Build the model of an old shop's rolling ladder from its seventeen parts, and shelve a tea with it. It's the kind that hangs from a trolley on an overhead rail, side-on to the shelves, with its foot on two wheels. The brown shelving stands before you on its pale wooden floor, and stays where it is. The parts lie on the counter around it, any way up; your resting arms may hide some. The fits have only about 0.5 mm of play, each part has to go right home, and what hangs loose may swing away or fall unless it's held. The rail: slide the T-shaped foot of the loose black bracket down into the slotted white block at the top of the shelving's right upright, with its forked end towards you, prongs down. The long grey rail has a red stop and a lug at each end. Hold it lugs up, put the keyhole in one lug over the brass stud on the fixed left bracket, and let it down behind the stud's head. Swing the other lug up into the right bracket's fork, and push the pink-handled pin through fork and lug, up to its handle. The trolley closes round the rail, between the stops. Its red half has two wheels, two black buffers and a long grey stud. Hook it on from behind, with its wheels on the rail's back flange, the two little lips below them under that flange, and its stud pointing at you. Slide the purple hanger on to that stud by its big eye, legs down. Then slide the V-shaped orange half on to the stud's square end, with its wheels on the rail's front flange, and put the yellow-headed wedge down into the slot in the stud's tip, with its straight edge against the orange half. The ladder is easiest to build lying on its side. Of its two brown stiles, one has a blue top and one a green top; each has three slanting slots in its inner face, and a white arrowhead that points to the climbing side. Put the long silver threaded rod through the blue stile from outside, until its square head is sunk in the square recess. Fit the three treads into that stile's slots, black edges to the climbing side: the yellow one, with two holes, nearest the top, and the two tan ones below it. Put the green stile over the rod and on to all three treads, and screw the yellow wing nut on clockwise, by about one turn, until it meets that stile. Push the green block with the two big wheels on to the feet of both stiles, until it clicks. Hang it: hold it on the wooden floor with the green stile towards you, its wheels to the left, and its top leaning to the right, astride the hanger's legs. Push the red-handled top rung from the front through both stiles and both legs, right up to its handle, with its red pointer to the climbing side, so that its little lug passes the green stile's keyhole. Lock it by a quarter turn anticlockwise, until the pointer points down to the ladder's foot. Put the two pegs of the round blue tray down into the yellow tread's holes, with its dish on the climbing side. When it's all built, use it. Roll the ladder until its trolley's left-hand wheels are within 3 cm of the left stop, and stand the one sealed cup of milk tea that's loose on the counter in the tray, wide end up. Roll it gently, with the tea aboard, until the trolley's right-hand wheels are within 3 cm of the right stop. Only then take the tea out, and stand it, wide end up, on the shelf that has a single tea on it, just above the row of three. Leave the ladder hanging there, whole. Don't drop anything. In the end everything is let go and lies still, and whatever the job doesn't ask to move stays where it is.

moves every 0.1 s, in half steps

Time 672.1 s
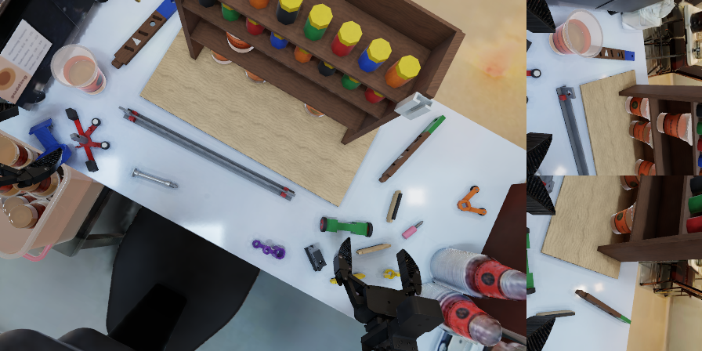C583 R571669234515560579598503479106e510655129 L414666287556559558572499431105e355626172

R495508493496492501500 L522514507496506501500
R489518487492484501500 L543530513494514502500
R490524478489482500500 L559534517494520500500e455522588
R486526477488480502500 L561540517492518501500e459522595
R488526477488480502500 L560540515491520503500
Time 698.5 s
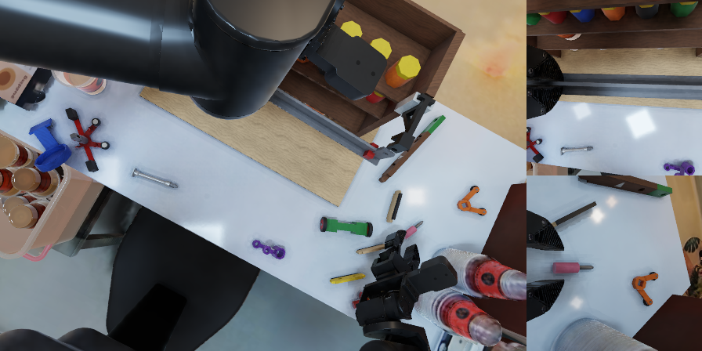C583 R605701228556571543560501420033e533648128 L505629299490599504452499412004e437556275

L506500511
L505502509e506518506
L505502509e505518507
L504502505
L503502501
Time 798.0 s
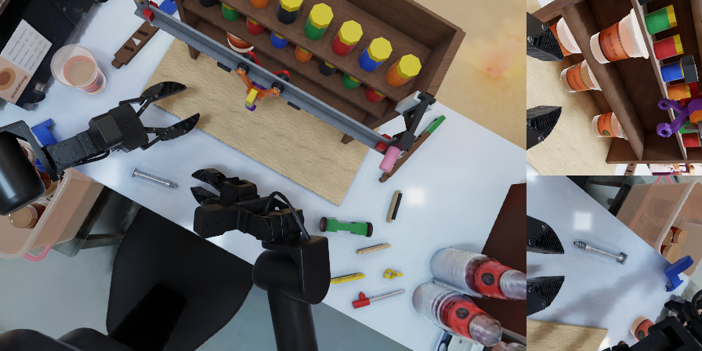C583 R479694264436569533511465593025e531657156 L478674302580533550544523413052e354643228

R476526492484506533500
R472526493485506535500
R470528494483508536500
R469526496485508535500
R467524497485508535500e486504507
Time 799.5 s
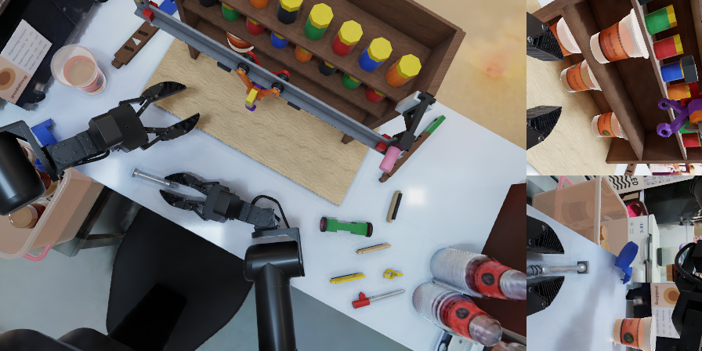C583 R459705262409527531533504594025e521661161 L478674302580533550544523413052e354643228

R489504504e519496510
R492506501
R491504503
R494502502
R497500503
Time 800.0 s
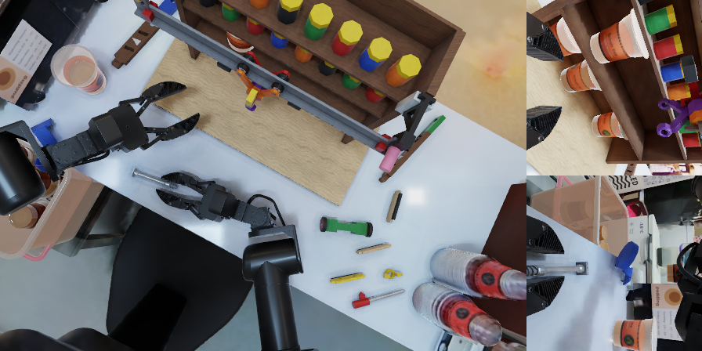C583 R458706262409527531533504594025e523660162 L478674302580533550544523413052e354643228

Re509498507
Re509498507
hold
hold
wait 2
L496504518501498504500e507506502
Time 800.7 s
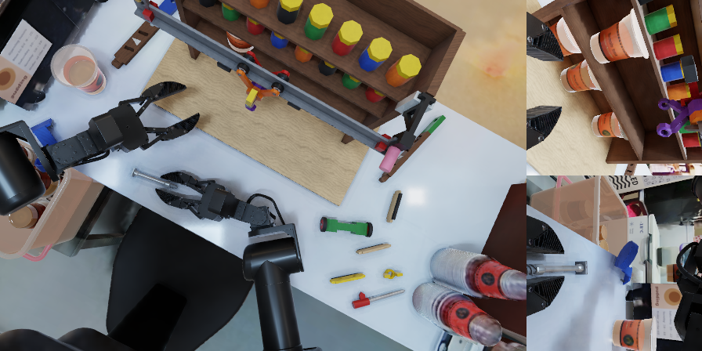C583 R457706263409527531533504594025e524660163 L478675303580533550544524413052e356644229

L481516566504492511500e524518508
L459528631506482517500e547532519
L433536683504472522500e571542532
L409540706495464523500e592544544
L398540699483458517500e606540554
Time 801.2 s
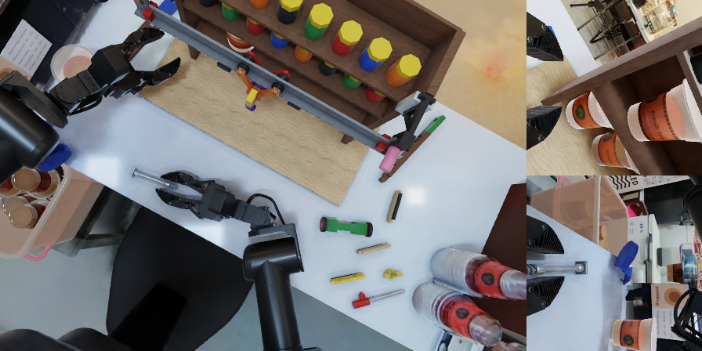C583 R458706263409527531533504594025e524660163 L462685340561548563556531423052e371652235

L402544668471458508500e617528561
L423546625462462501500e620516564
L454548580457466492500e615502561
L489540542459474485500e600492554
L510530518466482487500e579488542
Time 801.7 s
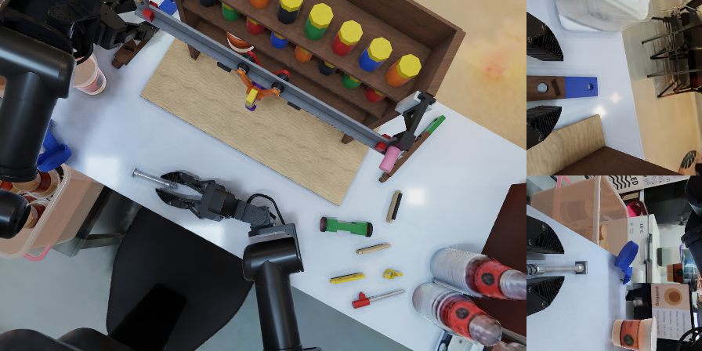C583 R458706263409527531533504594025e524660163 L449699362544569557576504435052e397655248

L513514508480490490500e547490526
L508500504492496494500e519494510
L499500503
hold
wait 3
R486502507501500504500 L508510512503502501500
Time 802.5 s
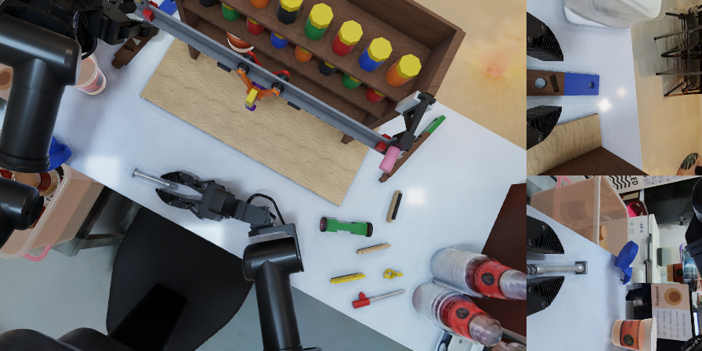C583 R458706263409527531533504594025e524660163 L450700362545572554578497438052e403654251

R472504516506500504500 L518524521
R462506518 L523534524
R461508516 L526534525502500499500
R468506511e502498523 L520526521e497486522
R473506507e512496521 L515522514e491486522
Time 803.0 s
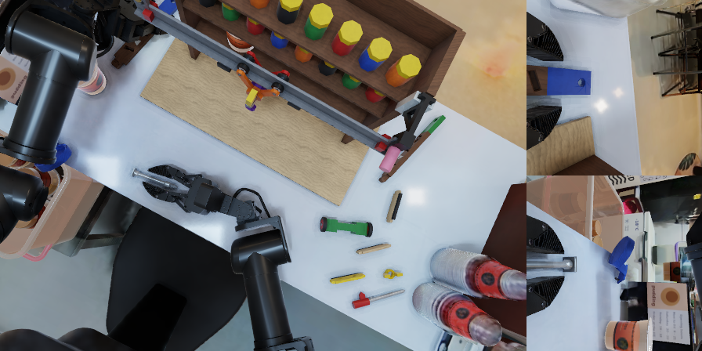C583 R449707267408524532534502594025e521660168 L456707369545570555578499437052e406651256

R487506500499498498475 L501510510501502504460
R495506498497498499475 L504504501501502502460
R501506497497500499483 L500500500500500500460
R501506497499500498493 L498500501500500500468
R501506497500500500493 L498500501500500500468
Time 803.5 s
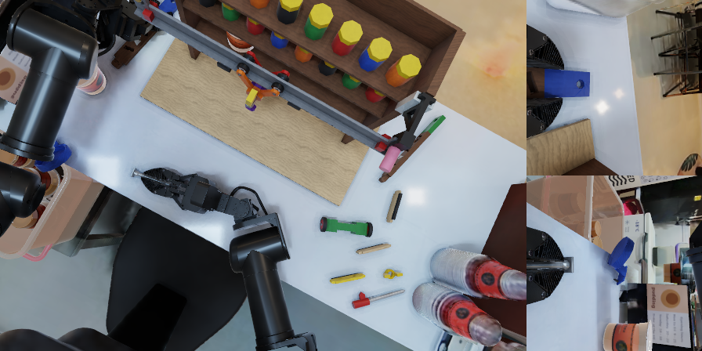C583 R448707267408524531533502594008e522660169 L456708369545571555578500437033e405650257

R501506497500500500493 L498500501500500500468
R501492497 L500486500
R501480497 L500474500
R500460500 L500456500
R500448500 L500448500
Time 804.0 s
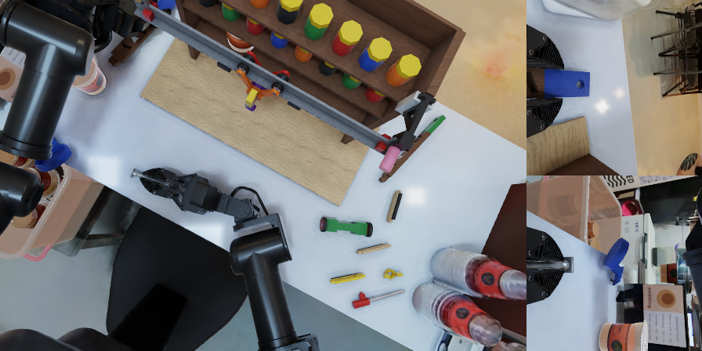C583 R448703267408525531533503594008e523660167 L456703369545571554578499437033e404650257

R500464500e521494493 L501464504
R500486500e515496501 L501486504e488494508
Le489496506
hold
hold
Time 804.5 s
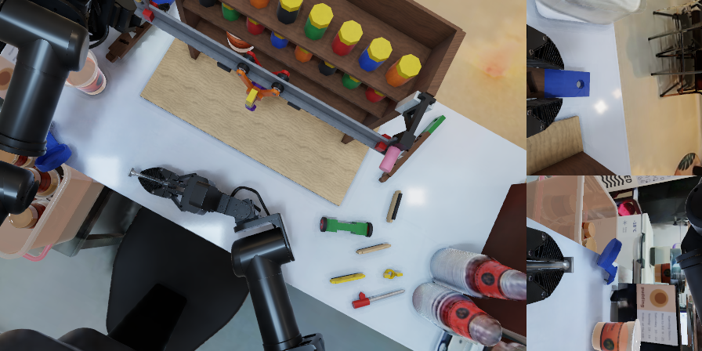C583 R448700267408524531533502594008e526659167 L456699370545570555578500437033e403650257

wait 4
R506500500499496492493 L502494482499492496490
R515502499498492484493 L505490466497484491490
R527498499502486476493 L511486452497478486490
R533498497502484470493 L507482447498476484490
R535496498503484467493 L508480444498476484490e517530435
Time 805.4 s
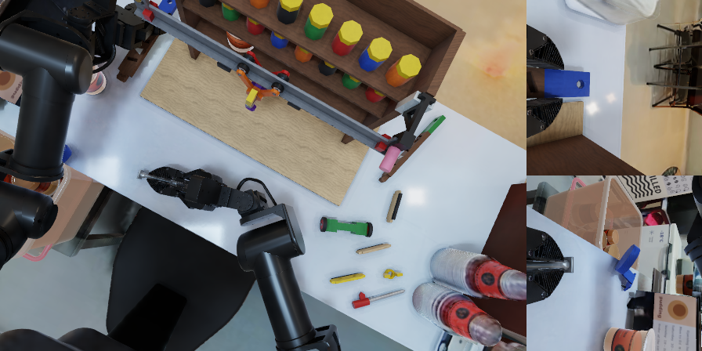C583 R453701266411540524525498597008e532657169 L458696361542568560585492449033e408655248

R533494497503482467493 L504482446497474484490e518524436
R535496496503482465493 L506480445497474486490
R537494496505484466493 L508482444498474484490
R536492494505484466493 L508482444498476484490
R535494492503484465493 L500484445497476486490
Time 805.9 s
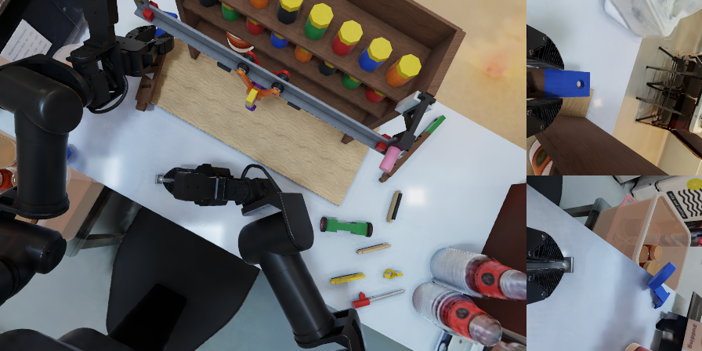C583 R463700265425565513509491599008e541652176 L460691347536564568593479471033e410661232

R534492494503484465493 L504482446497476486490
R536492494503484467493 L504484446497476486490
R537492491505484466493 L507486442497476486490
R539494490504484465493 L507486442497476486490
R538492489504484465493 L511486441497478484490e469502447
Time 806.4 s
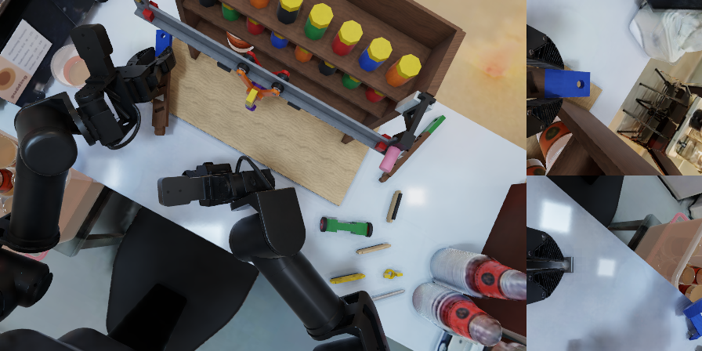C583 R474699262451587505490488599008e547645184 L461686332526561575593465496033e403663218

R538492489505486466493 L511486441497476484490e470500451
R538492487505486466493 L508494463499488492490
R540492486504486465493 L509500484
R540490486504484465493
R540490486505484466493 Le462498524
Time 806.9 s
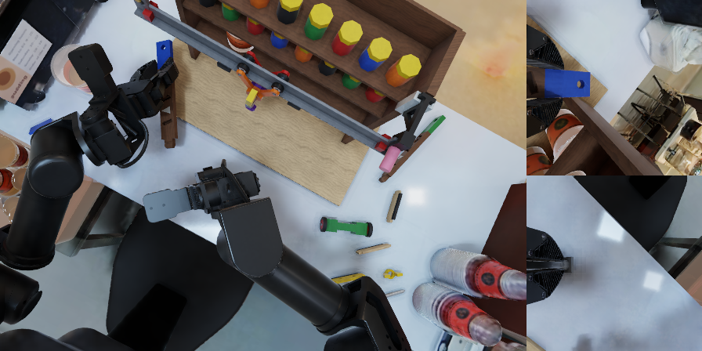C583 R484697259480598505474490596008e551638191 L462684326524560576591460503033e399663213

R540492486505484466493 Le451496530
R540492486505486466493e519458536
R538490487505484466493e518452540
R542488487506482464493 Le472494523
R538488487507484466493 Le462492530
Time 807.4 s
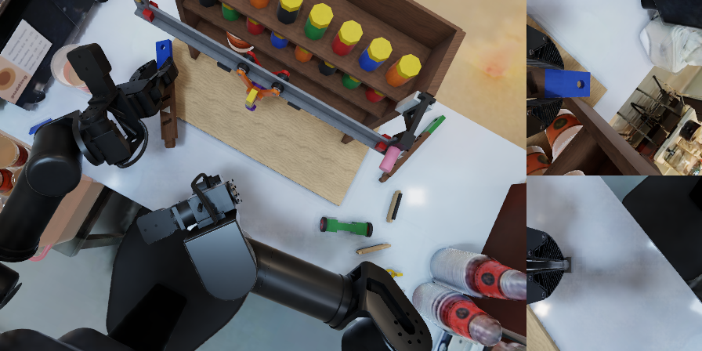C583 R495694256510599509459495591008e555629199 L462684326524560576591460503033e391662218

R529488486508482468493
R523494488505484471493e501452544
R518500490504488475493e498450549 Le476492521
R515514501504492486493 Le469490528
R504530499
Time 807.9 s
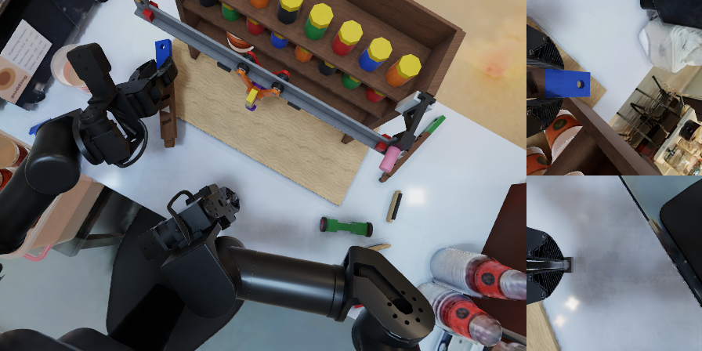C583 R499695254527595515450501586008e554622206 L462684326524560576592460503033e385660222

R504532499e494492513
R501524497e494484519
R503514503 Le484494516
R501516502 Le481492519
R500516500
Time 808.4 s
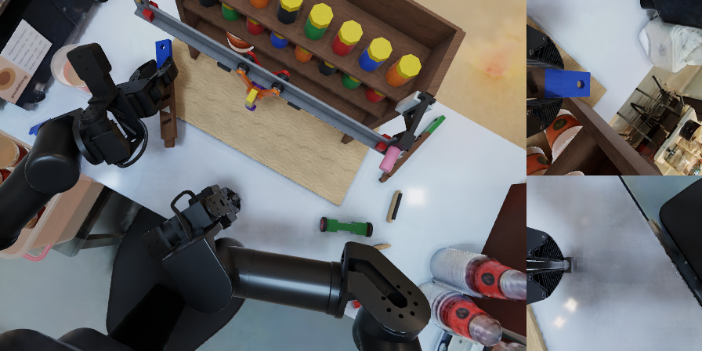C583 R500700253527595515450501586008e554621208 L462684326524560576592460503033e382659224

R499514498e493486517
R498508501e493478522
R501502504
R499506503
R498510501 Le489496512
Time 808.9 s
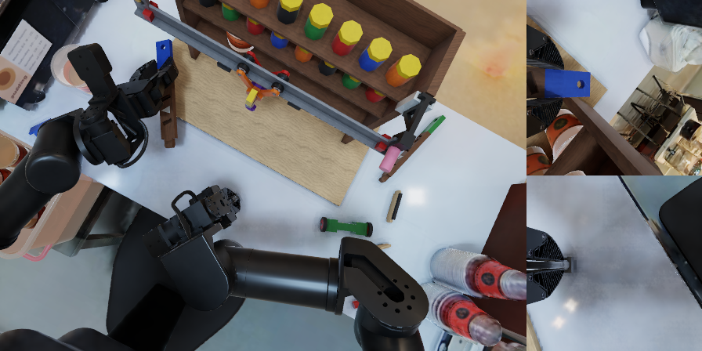C583 R500702253527595515450501586008e553619210 L462684326524560576592460503033e382659225

R499512498e494492513 Le489494512
R499508498e494490513
hold
hold
hold
R500502500499500498518
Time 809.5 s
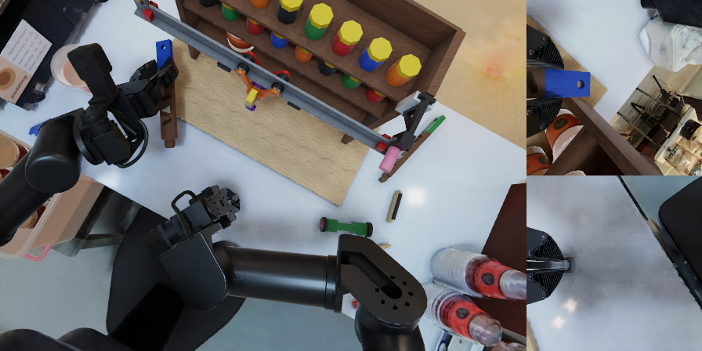C583 R500703253527595515450501586008e552617212 L462684326524560576592460503033e381659226

R500502500499500498518
R499502498500500500515
R500500500500500500506
hold
hold
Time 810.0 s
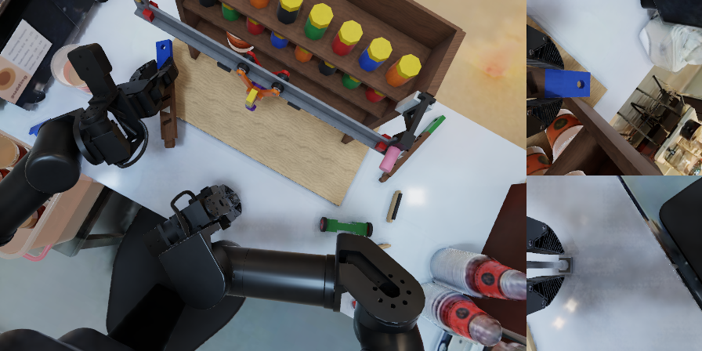C583 R500704253528595515449501586024e552617212 L462684326524560576592460503033e381659226

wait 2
R494480496
R489460493
R482446496
R480444498
R480444498e490448531 L517496481499508504490
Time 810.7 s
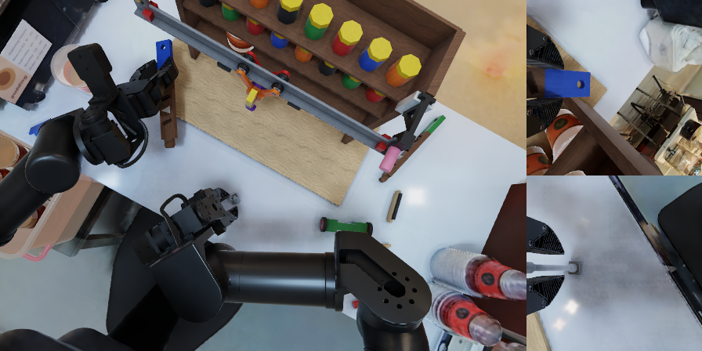C583 R497694251528595513450503587024e552612215 L463684325524560576592461502033e381658226

R482444498e489440536 L535490460501516508490
R491448493503496503500 L547484447501522508490
R496458482502496506500 L548484445501522508490
R500462477e515460499 L548482445501522510490
R498476488e503462508 L532488463502514506490
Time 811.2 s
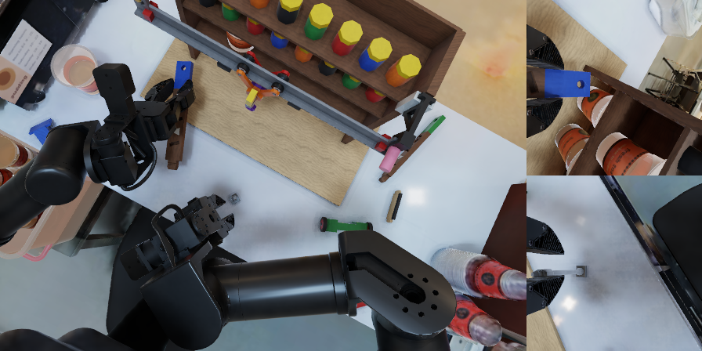C583 R495684247525596515449500586024e553602217 L473681313532562571594468487033e380658228

R521480486501500502500 L530488466501516504490
R544480474499502504500 L537488453503522508490
R556478467 L546484444503524509490
R535486479e531464472 L530490464502514506490
R541494485499504498500e524462479 L532488463501516504490
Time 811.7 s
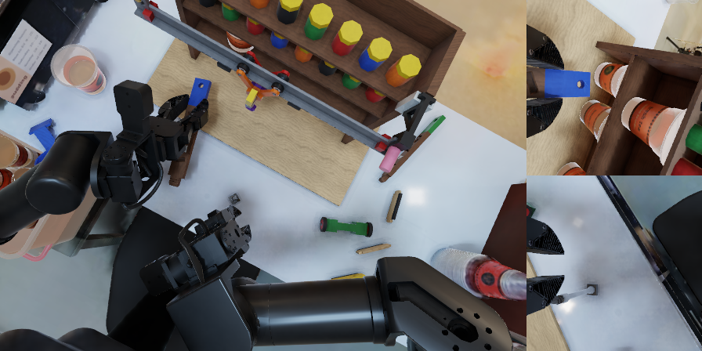C583 R505680241524596514450500587024e562596210 L481679303539563567592474472033e381658231

R562494489501506496500 L538488451503520508490
R572498483498510494500 L545484442503524508490
R545500488499506496500 L529490462501516504490
R543502491501506496500 L526488465501514504490e516506498
R559502488501506496500 L532490453503520508490e523506498
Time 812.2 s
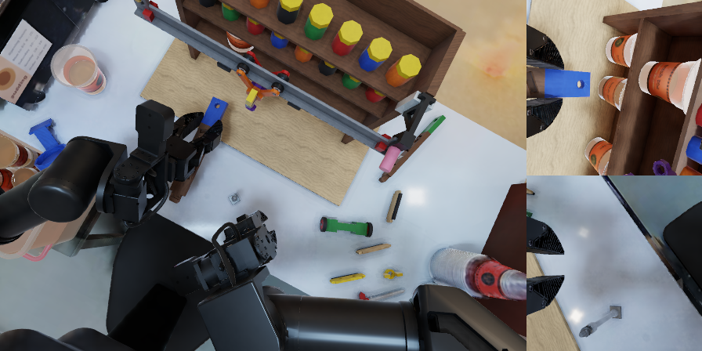C583 R519680238528595511455502589024e569591201 L489677291545565561588480456033e384658233

R572504483500508494500 L543484440502524506490
R545502490501506496500e515482471 L526490465503516503490
R543502491501506496500 L526490465503516503490
R559502488502506495500 L528492454505520507490
R572504483502508493500 L537488442502524506490
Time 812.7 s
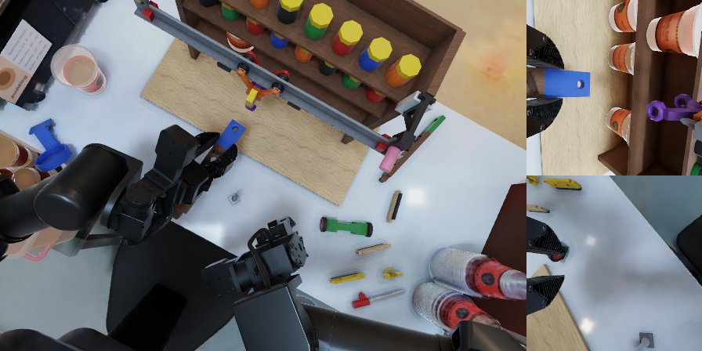C583 R532681236533594510460504592024e574587191 L496675281551566555581485443033e388659235

R545502488501506496500 L524490466501516504490
R546504492502506495500 L523492469503516503490
R562506489504508494500 L527494457504520505490
R574508482502510493500 L532494446505524507490
R547504488501506496500 L521494469504514505490
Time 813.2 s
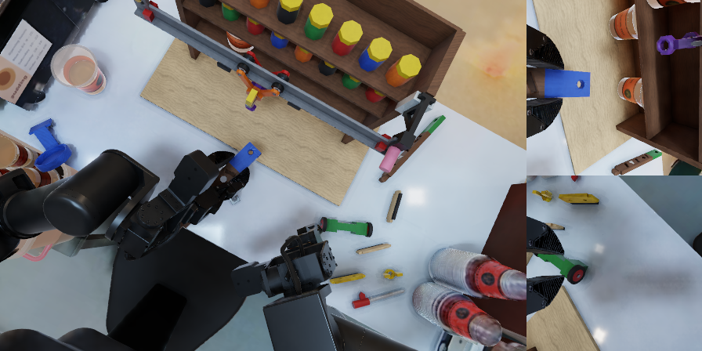C583 R547683232538592509467504594024e578586178 L503673269557568547569491428033e394659238

R547504490502506495500e509508454 L518498472502514506490
R559506488504508494500e509510442 L521502463503520508490
R572512477502512493500 L525500457505524507490
R545506488501506496500 L517500475503514503490
R545506490501504496500 L511502483503512503490
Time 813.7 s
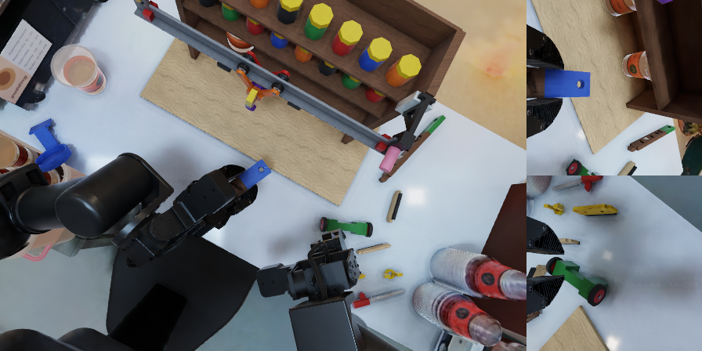C583 R560685228543590509472504596024e579587167 L507673262560570540558497419033e399658242

R561508487504506494500 L512504479504514505490
R574510480504510494500 L514504474505516507490
R544506487503506497500 L510502481503510503490e508492523
R545508490502504495500 L504512494e491492516
R552514490504504494500 L500524500
